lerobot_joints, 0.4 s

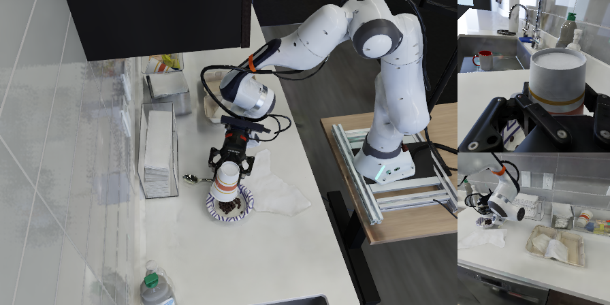R joints -2 17 -6 -130 95 103 26, 575 156 319, 32 93 -17, 95 -31 11, 70. Camera 651 839 1284, -8 -63 -77, -99 12 0
{"j1.pos": -2.5, "j2.pos": 17.1, "j3.pos": -6.3, "j4.pos": -129.8, "j5.pos": 94.9, "j6.pos": 102.9, "j7.pos": 26.0, "grip.pos": 80}

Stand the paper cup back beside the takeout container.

{"j1.pos": -3.0, "j2.pos": 13.5, "j3.pos": -8.1, "j4.pos": -132.8, "j5.pos": 92.5, "j6.pos": 101.8, "j7.pos": 5.1, "grip.pos": 79}
